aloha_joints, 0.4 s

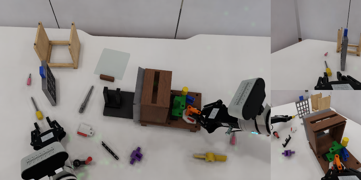R joints 27 91 -126 -68 -81 -37 117, 392 -104 64, 35 62 -71, 87 -49 0, 9. L joints -1 -129 138 48 79 -67 -132, 360 315 29, 80 49 -34, 52 -85 -1, 29. Camera 94 51 776, 46 2 -89, 4 -100 0
[-0.021, -2.244, 2.406, 0.836, 1.378, -1.164, -2.311, 0.47, 0.470, 1.580, -2.193, -1.187, -1.405, -0.653, 2.034, 0.14]

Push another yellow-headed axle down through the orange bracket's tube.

[-0.021, -2.244, 2.406, 0.837, 1.378, -1.164, -2.311, 0.49, 0.485, 1.589, -2.210, -1.194, -1.426, -0.639, 2.063, 0.00]
